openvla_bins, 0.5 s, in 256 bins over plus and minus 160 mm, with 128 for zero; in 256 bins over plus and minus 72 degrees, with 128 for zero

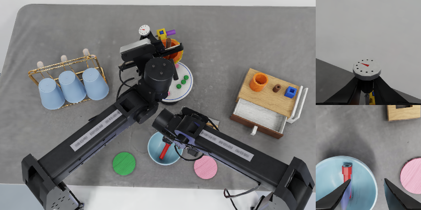R 79 120 892, 5 21 98, 90 42 -14, 41. L -29 -187 736, -13 -87 48, 93 -28 -25, 14. Camera 976, -2 -37 -93

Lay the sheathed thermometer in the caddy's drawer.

98 135 136 120 125 130 118 128 128 129 128 128 128 0
